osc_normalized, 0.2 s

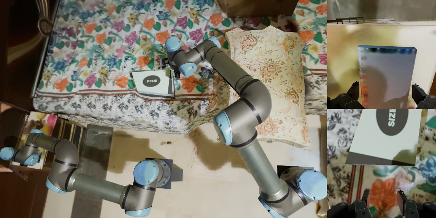R 584 255 175, -2 12 -99, 99 14 0, 49. L 54 1332 30, 1 34 -94, -100 6 1, 88. Camera -6 -6 1372, 28 26 -92, 7 -97 -25

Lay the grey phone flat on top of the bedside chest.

[0.000, 0.000, 0.000, 0.000, 0.000, 0.000, -0.10, -0.007, -0.090, 0.246, 0.000, 0.000, 0.000, -1.00]
